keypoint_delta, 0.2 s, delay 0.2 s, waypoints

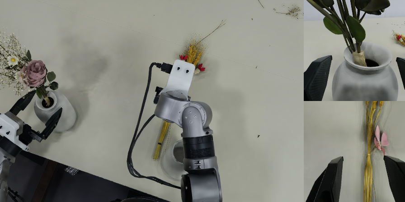R 46 859 286, 4 90 44, 95 10 -29, 41. L -234 797 250, 55 3 83, 83 0 -55, 69. Camera 926, 0 95 30, 100 0 0

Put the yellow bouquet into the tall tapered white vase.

R499504499504501498503499497 L500499500504502499496502503
